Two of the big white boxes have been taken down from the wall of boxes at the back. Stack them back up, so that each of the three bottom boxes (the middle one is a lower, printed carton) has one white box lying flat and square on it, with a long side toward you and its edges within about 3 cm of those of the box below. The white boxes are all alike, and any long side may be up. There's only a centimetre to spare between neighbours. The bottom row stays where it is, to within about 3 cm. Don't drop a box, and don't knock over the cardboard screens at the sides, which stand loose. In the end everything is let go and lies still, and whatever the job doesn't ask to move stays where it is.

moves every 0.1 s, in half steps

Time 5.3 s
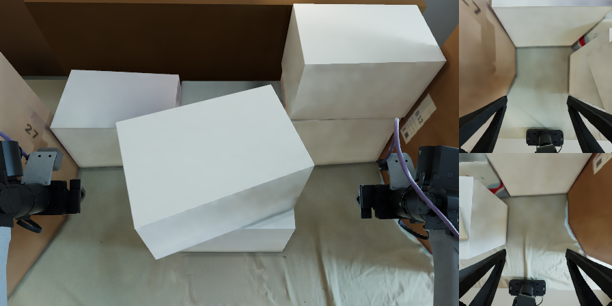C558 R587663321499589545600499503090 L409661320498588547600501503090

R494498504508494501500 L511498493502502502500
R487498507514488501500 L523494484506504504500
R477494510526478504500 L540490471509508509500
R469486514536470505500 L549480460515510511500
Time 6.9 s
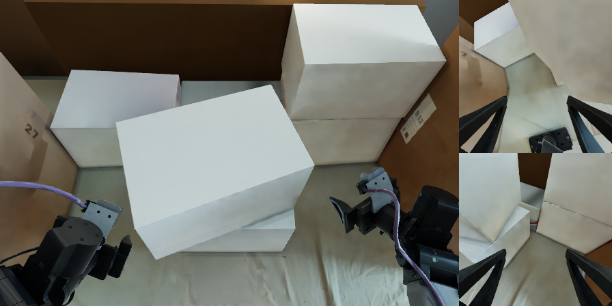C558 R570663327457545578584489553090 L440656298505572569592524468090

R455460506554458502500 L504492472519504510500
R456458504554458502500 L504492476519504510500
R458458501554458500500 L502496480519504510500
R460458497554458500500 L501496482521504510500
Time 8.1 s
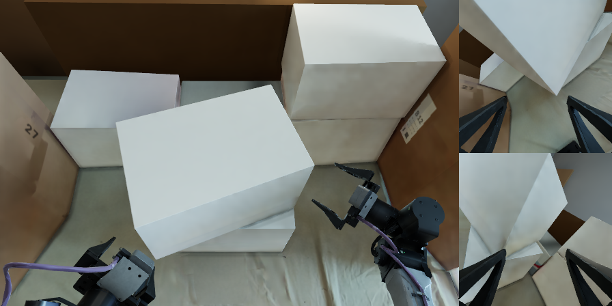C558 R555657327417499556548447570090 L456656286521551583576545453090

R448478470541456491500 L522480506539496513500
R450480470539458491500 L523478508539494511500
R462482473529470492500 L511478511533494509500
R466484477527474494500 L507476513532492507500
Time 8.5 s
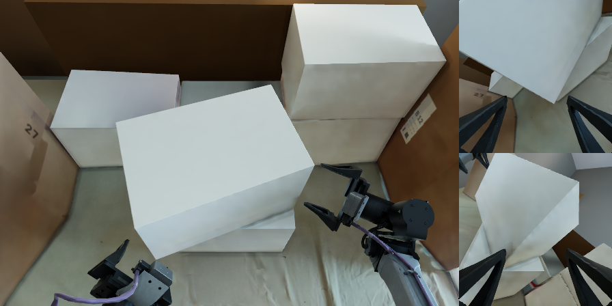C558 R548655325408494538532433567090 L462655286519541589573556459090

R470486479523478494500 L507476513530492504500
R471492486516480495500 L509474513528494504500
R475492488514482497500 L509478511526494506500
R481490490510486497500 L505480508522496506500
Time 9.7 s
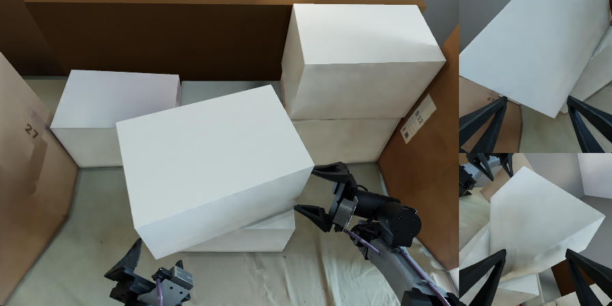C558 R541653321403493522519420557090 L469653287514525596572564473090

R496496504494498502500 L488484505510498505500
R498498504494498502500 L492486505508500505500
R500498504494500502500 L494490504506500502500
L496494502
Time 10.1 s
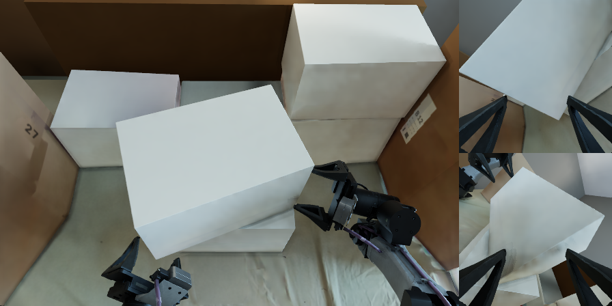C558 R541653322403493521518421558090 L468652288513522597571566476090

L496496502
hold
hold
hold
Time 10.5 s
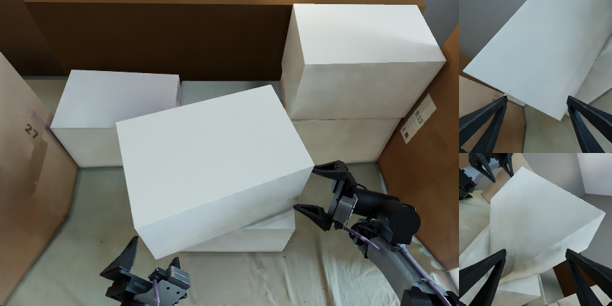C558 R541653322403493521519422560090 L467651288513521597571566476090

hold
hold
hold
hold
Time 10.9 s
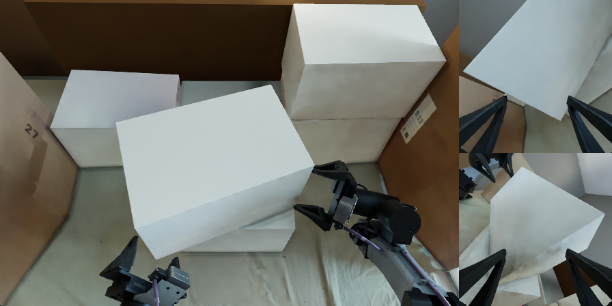C558 R541653322403493521519422560090 L467651288513521597571566476090

hold
hold
hold
R500500502 L500502504
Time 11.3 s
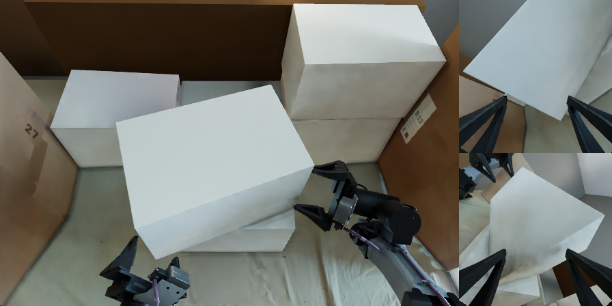C558 R541653322403493521518421559090 L467651288513521597571566476090

R500500504 L495502510498500502500
R499500508 L493502517496498502500
R499498510 L490502521494500502500
R499498512500502500500 L496506522492502501500
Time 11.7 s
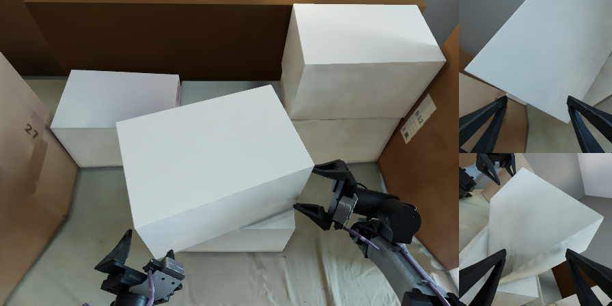C558 R540652322402493521518420558090 L464650292510521597571567479090

R499502514 L502510522492504503500
R497502516 L510508525492506503500
R495500518500504502500 L516508527492508503500
R493498517 L522506524492508499500
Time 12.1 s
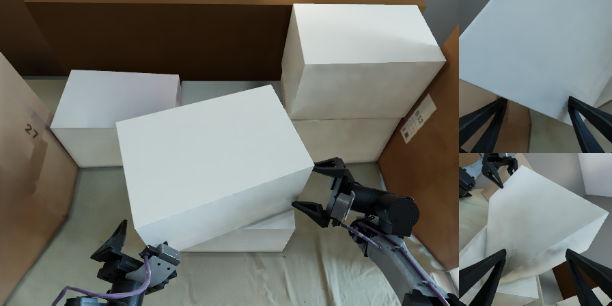C558 R540653323402494521518421559090 L461651296507523597570568479090

R493498515 L528502520494510498500
R491500509 L539502513494512498500
R490500503500502500500 L544504508494512496500
R490500499 L546504504494512494500
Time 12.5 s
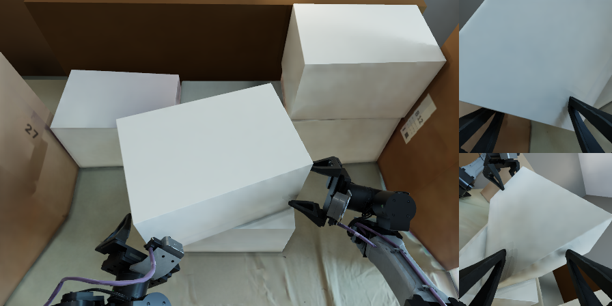C558 R538652324402493520518421558090 L463651299508525597569568477090

R490502499500500500500 L544506502494512494500
R490502497 L540506501494510494500
R489502493504496498500 L538508499494510494500
R489500487506492496500 L536508497493512493500
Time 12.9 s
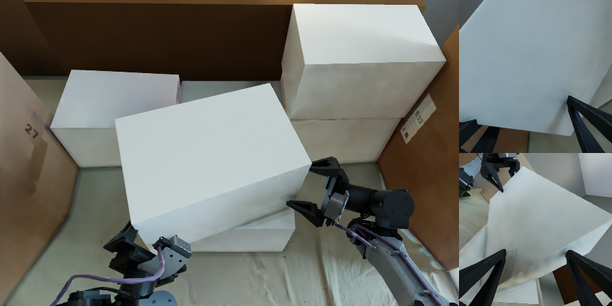C558 R537652324402493521518421558090 L466652299510525596568569475090

R491500487506492496500 L532506497494512494500
R491500487504492496500 L530506496495510492500
R491500487504492496500 L530506496495510492500
R491500487504492496500 L528506496495510492500
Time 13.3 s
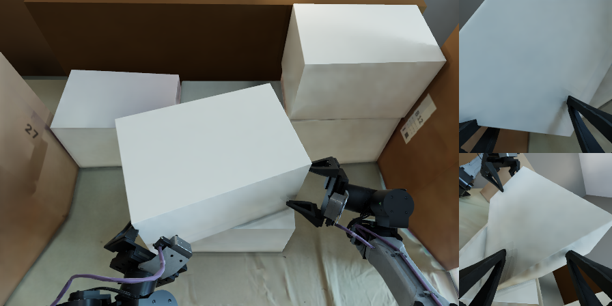C558 R537653324402494521517420558090 L466652299510525596568569475090

R491500487504492498500 L528506496494510494500
R491500487504492498500 L528506496494510494500
R493500487504492498500 L526506496494510494500
R493500489506494498500 L522504496494508494500
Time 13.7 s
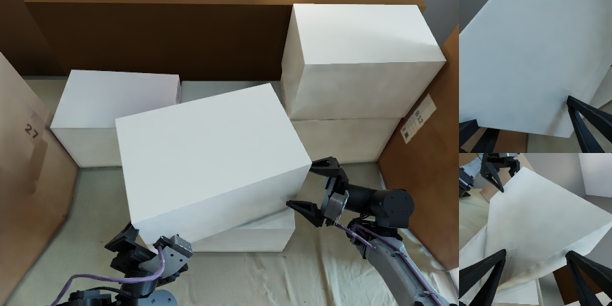C558 R537652324402493521518421558090 L467652300510525596570567475090

R493500489506494498500 L520504496494508496500
R495502490504494498500 L516506497494508498500
R495502490504494498500 L514504497496508498500
R495502490504496496500 L514504497496508498500
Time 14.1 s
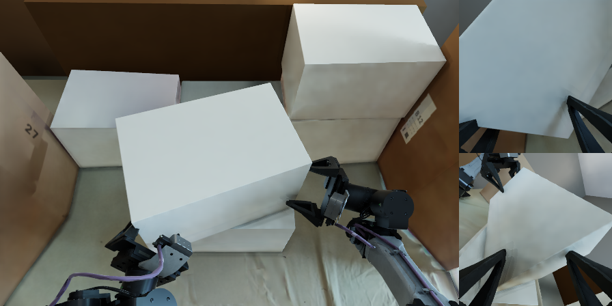C558 R537652324402493520518420558090 L467651300511525596571566474090

R495502490504496496500 L514504495496506498500
R495502490504496496500 L512506495496506500500
R495500490504494498500 L512504497496506500500
R493500487502494498500 L512506497496506500500
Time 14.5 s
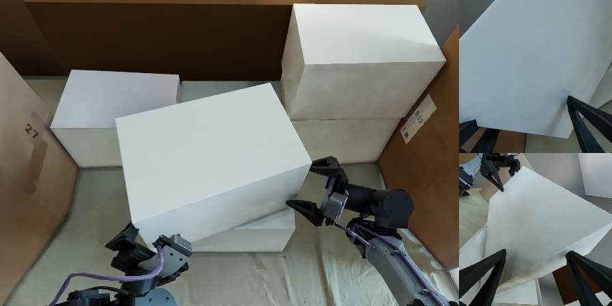C558 R537652324402493521518420558090 L467651300512525596571566474090

R493500487504494498500 L512504497496506500500
R495500488504494496500 L512504495496506500500
R495500488504494496500 L512506495496506500500
R495500488502494496500 L512504495496506500500
R488502475504494496500 L522508496496510500500
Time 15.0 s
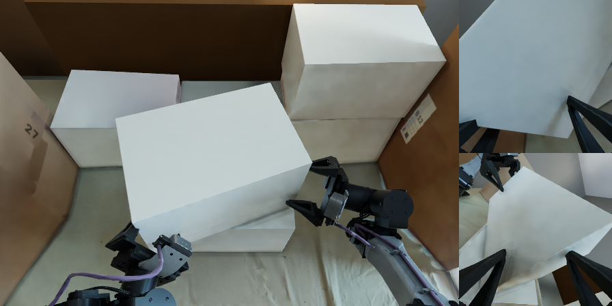C558 R537652324402493521518420558090 L467651300512525596571566474090

R479502464504492496500 L533510495494514500500
R479488464510492497500 L528500496496514500500
R479478466518490497500 L526490498500512502500
R478462470526488498500 L526476500502512502500
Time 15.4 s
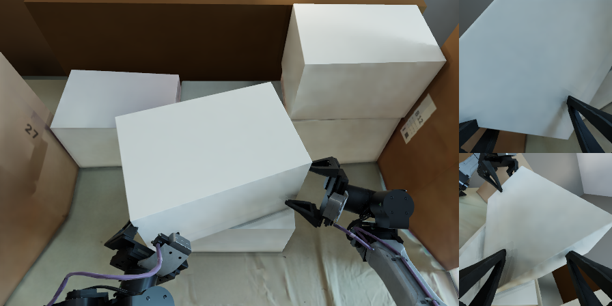C558 R536651324403492523520421558090 L467651300511525596571566475090

R476444470532486497500 L526464502504512502500
R470428479536482497500 L525448508504510498500
R465422489538478497500 L525438514504510494500
R468444493528480498500 L525454512502510496500
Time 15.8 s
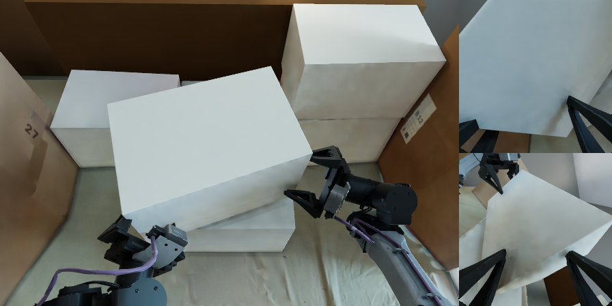C558 R534642326403489520520416551090 L465643303508520598572566481090

R475472490520482498500 L525478508498512500500
R481490486512486495500 L526494504496514502500
R483492487510488495500 L524500504494512504500
R485492491508488495500 L520500504494512504500
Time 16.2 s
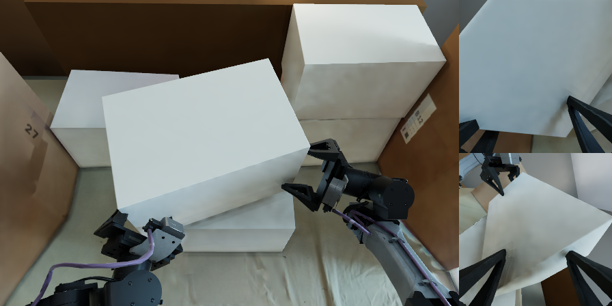C558 R533640328402487518520416550090 L463642305505519598573566483090

R484496495506490496500 L520502502494512504500
R487498493506490496500 L522502500494514502500
R489496489508492497500 L524500498494514502500
R489492485510492495500 L524500496496514502500
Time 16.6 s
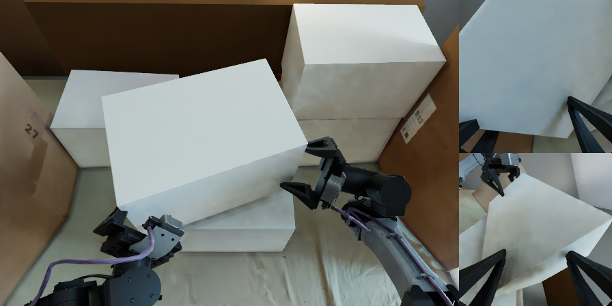C558 R532641329402487517520417552090 L463642305505520598572567483090

R489492485510492495500 L525500494496514502500
R491492485512492495500 L525500494496514500500
R491492483512492495500 L525500494496514500500
R489492483512492495500 L525500494496514500500
R489492483512492495500 L525500494496514500500
R491492483512492495500 L525500494494514500500
R491494483512492495500 L525500494494512500500
R489494483512492495500 L525502494494512500500
R491494483512492495500 L525502494494514500500
R489494483512492495500 L525502494494514500500
R479496492512486495500 L525504510492516499500
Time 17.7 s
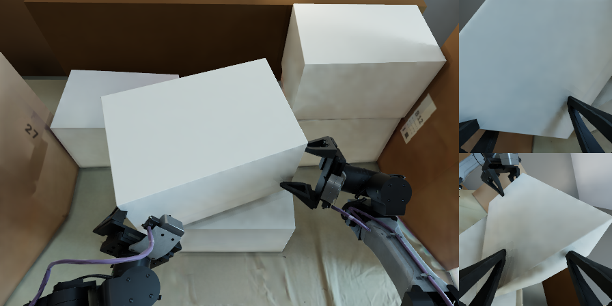C558 R532641329402488517520417552090 L463642306505520598572567483090

R466496501514482495500 L526506524488520497500
R452498520512484501500 L527502542486534501500
R445498530512488505500 L532494551486550503500
R439498529511492507500 L528486552490554505500
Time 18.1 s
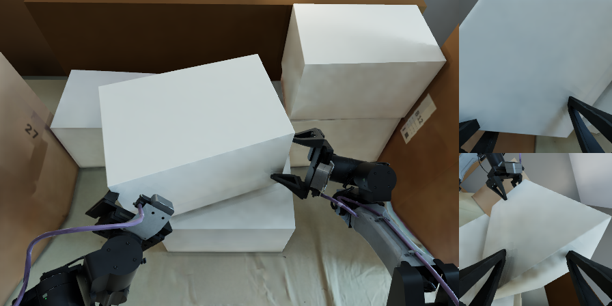C558 R527642336402486513519419556090 L456643315503526597572567480090

R440494527511496509500 L526478550494556506500
R440490525511502509500 L526472548498558504500
R438490527511504507500 L526464546502560502500
R437490531511508507500 L526460546504558502500
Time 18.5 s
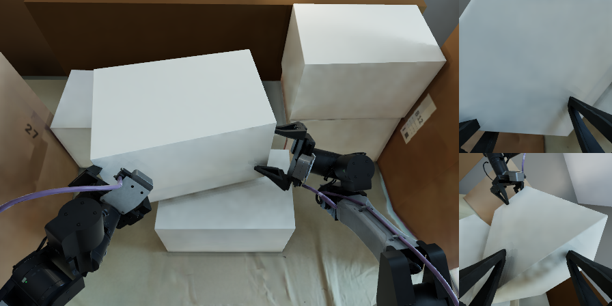C558 R518643341403481514524421557090 L446642325508530595568568473090

R439492537510510505500 L528460548506558502500
R454496528510510503500 L544466532506554500500
R451496530508510501500 L542468529506554498500
R447496532508510501500 L534464531508552499500
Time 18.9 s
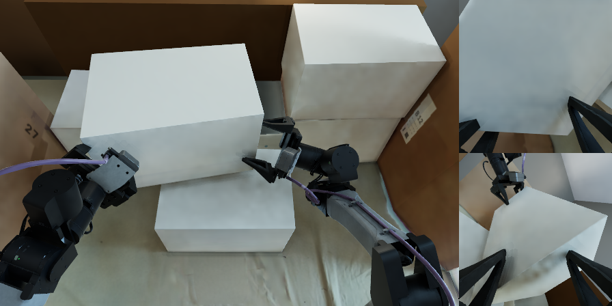C558 R512643347404480520528422556090 L440641335513532594565569467090

R443492530508508501500 L532464529508550499500
R441494531508510499500 L528466532508548499500
R443496534508512499500 L525468534510548499500
R445496532508512499500 L528466530510546499500
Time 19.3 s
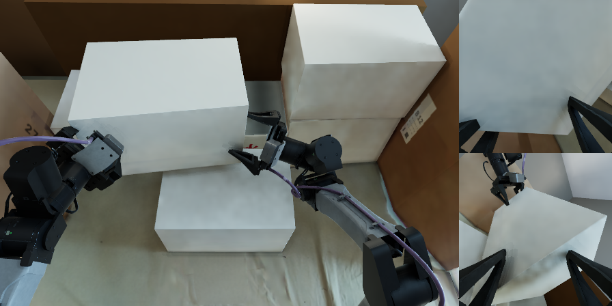C558 R506643352405479524531423556090 L433641343516533593563569464090

R445502536506512496500 L523470534510544497500
R445502540506514496500 L521472536510542497500
R447500534508512495500 L522470532512540497500
R447502536508514495500 L519472536512538497500
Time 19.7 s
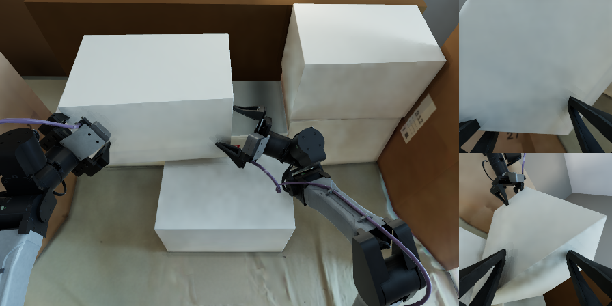C558 R498645358406481530533423555090 L424643353521534592562568460090

R449504538508514495500 L517474537512538497500
R455502533508512495500 L524470528512536497500
R455504533506512494500 L524474528512534497500
R455504535506512494500 L520474530512532497500
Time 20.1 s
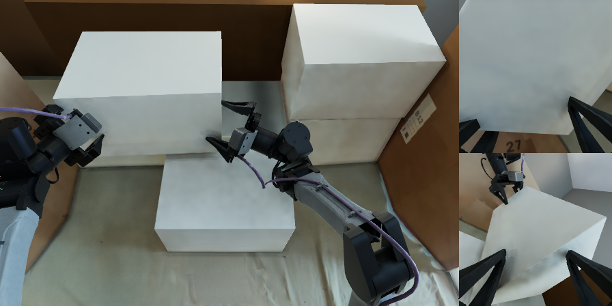C558 R492646363408483535534422553090 L418646361526534591562567458090

R453502534508512495500 L517474535512532497500
R453506532507512493500 L515478537512530497500
R462512527506510494500 L522484530510530497500
R466516523506508494500 L524490524510526497500
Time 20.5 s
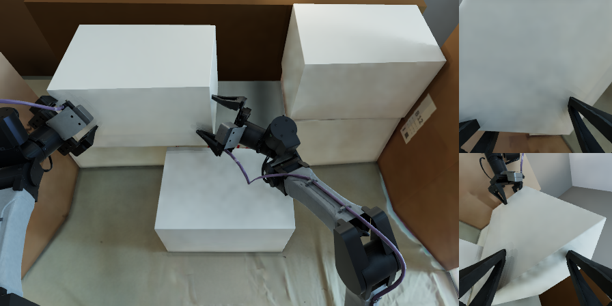C558 R486646367409483539535420549090 L413648369530531590560567457090

R472526518504506496500 L531500513508524497500
R477536512 L534508505506522496500
R477548506498500496500 L543522495498522496500
R476562500494496494500 L549536490493522493500
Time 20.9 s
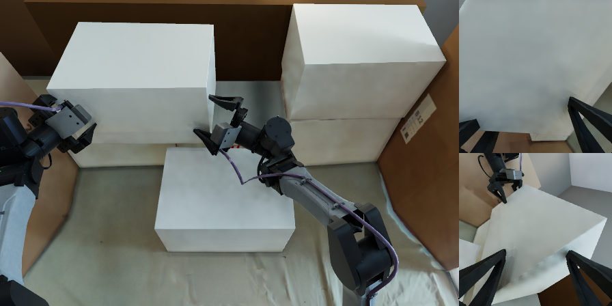C558 R485649369410483541536419547090 L411650371531528591559569458090

R489558509491500493500 L535540491489514493500
R501556518487506493500 L521544492485506493500
R519544514489506493500 L501532486483504493500
R539536511488508495500 L482526480483502493500
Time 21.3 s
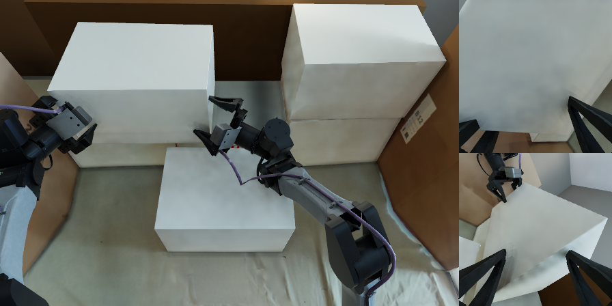C558 R485651369410483541537419547090 L411651371532527591559570458090

R537534511488506495500 L483528481483502493500
R533526513488506495500 L491526485483500493500
R531518517490506495500 L493522491485498493500
R531518517490508495500 L493520493485496493500
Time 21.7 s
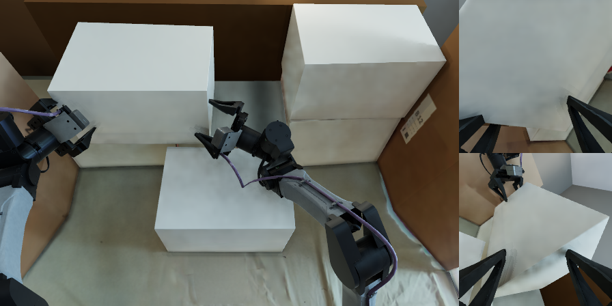C558 R485652368410484541536419547090 L410651369535528589558569456090

R531518519490508495500 L492520495485494493500
R531518519490508495500 L492518495485494493500
R525516516490508497500 L494516496486494495500
R521510516494508498500 L494516498488494495500
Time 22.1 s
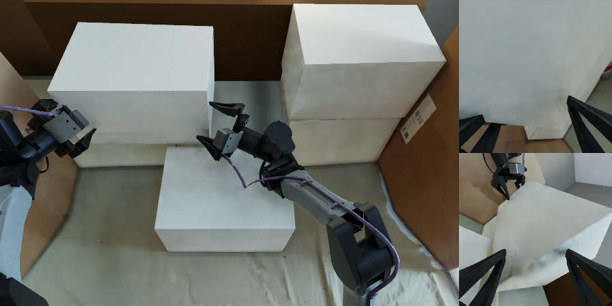C558 R486654368409487540534420550090 L410652369536530588558567454090

R517500513496506500500 L494512498492494495500
R511494509 L492508499494494498500
R517490485 L483500481
R525492464 L473496462
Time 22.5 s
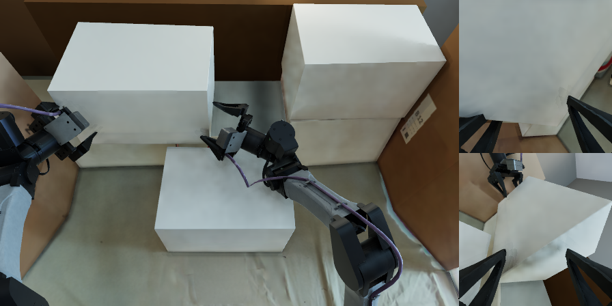C558 R488655369410489542534421551090 L410655368536534587560563451090

R525492438 L473492434
R520486425506502504500 L485488411506500502500
R511484441508502505500 L504478422510506505500
R502482476500508506500 L521460437513508507500
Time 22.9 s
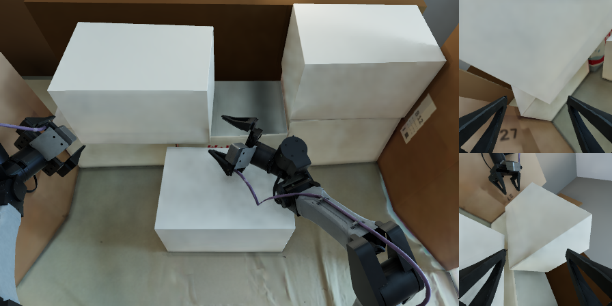C558 R494655358411490544534422552090 L405655358532535588563562453090

R492484505492512505500 L528454450513508507500
R488498523479516508500 L533448442513506507500
R487508533471520510500 L535436435517506509500
R489504531475518512500 L533442440515506509500
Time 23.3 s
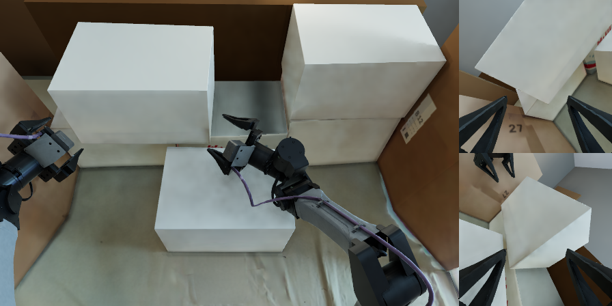C558 R494655360414492551540427555090 L408647350532531590561566456090

R483504531475518512500 L531448444515506509500
R481508531477518512500 L526460452511504507500
R478512530477516510500 L524466456509504507500
R478514528479514508500 L521468460510504505500
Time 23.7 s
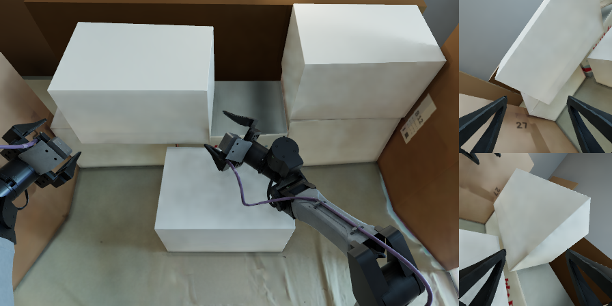C558 R493655363419493559548434558090 L412640344532527591559569458090

R480520526481510507500 L519472467510504505500
R476524524484508505500 L516474471510504505500
R472528522486506505500 L514478475510504505500
R468528520488506505500 L514476475510504505500
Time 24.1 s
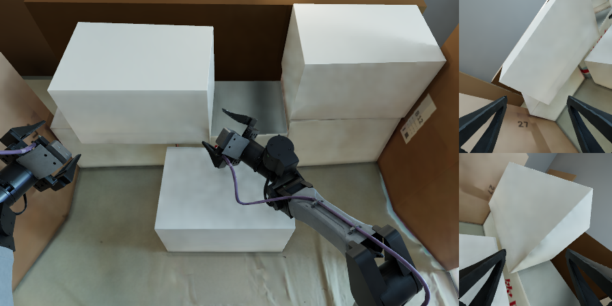C558 R492656364422495563551438560090 L413638341532526591558570459090

R467524517488504505500 L514476475509502507500
R468522518490504505500 L514476475510502505500
R468518518490504505500 L512474475509502507500
R473518516492504503500 L510478481510502505500
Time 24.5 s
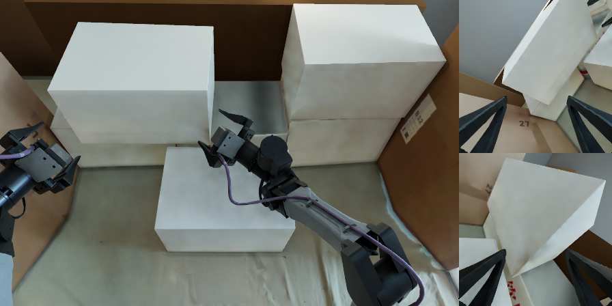C558 R490657365424497564554441561090 L414636339532525591558571460090

R477518512494502502500 L509482485508502505500
R479518510 L507484489508502505500
R481516511 L507484489508502505500
R481514511 L507484489508502505500
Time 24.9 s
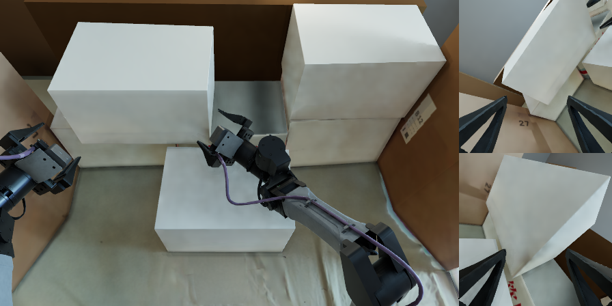C558 R489657366424498565554442561090 L414636339532525591558571460090

R481514511 L507482489508502505500
R483512507 L507484491508502505500
R490508503 L504490494506502504500
R496498502 L502496498
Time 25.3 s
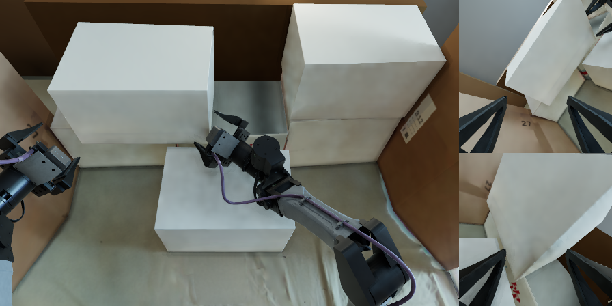C558 R487660367424499565554443562090 L415634337532523592557573462090

R500492500
R500492500
R500496500
R500496500
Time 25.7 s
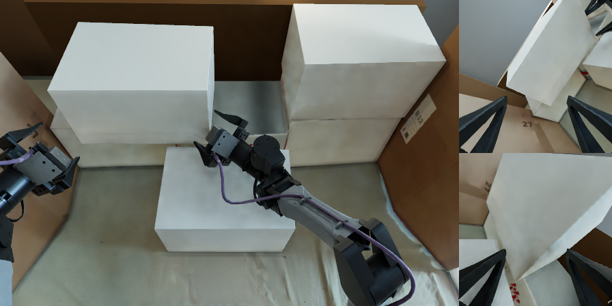C558 R487659367424499565554443562090 L415634337532522592556574462090

R500496500 L498504502
L498504502
L498504502
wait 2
R498504502494502504500
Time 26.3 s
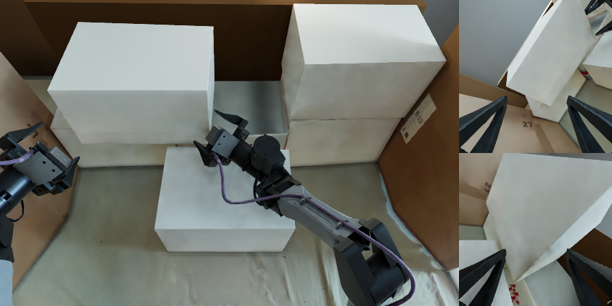C558 R487659367424498565555443562090 L415634337532522592556574462090

R494506506488504505500
R491512509481504507500
R489518511477506506500
R489526513473506506500
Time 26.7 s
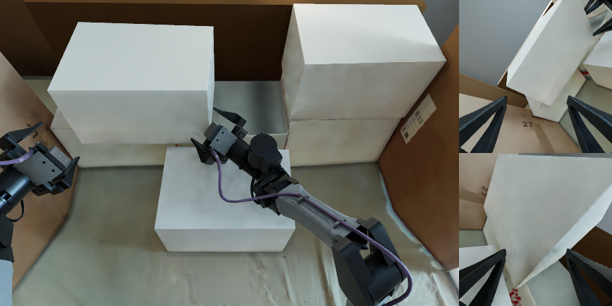C558 R485658368425498567558449563090 L415634337532522592556574462090

R487532515471508506500
R484534521471508506500
R484532527472508504500
R471528532478504502500
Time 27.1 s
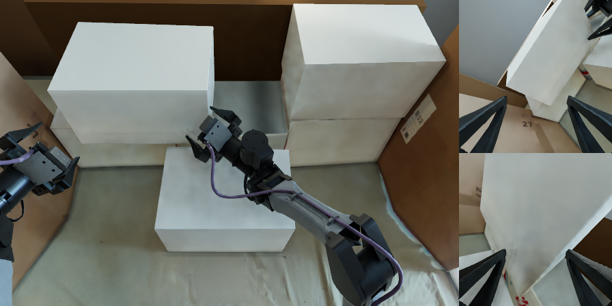C558 R482659372428501569562458566090 L415634337532522592556574462090

R461524535484502501500
R443528534488498499500
R431530529492494497500
R426530524492492497500
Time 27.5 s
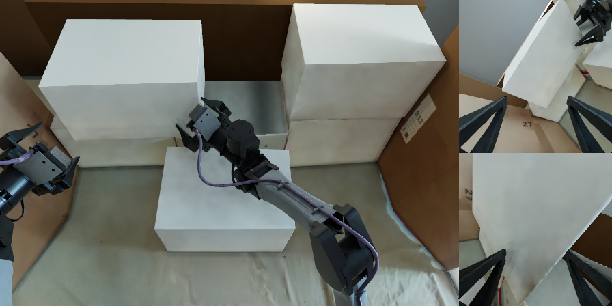C558 R475659379429500570565461566090 L415634337532523592556574462090

R426530524492492495500
R426532524492492495500
R428532524492492495500
R432534521492494495500
